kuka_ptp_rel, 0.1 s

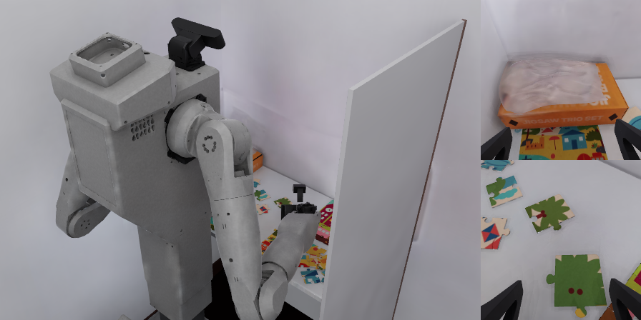R joints 22 -29 7 113 -8 -30 32, 425 -179 47, 55 57 -61, 68 -73 -6, 73. L joints -32 4 3 -127 3 26 0, 441 246 153, 93 0 -35, -1 -100 -2, 89. Camera -856 -979 1307, 64 52 -56, 64 -77 0

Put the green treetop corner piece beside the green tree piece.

R: PTP_REL {A1 -0.06, A2 -0.03, A3 0.03, A4 -0.07, A5 -0.04, A6 0.03, A7 -0.01}
R: GRIP(73.2)
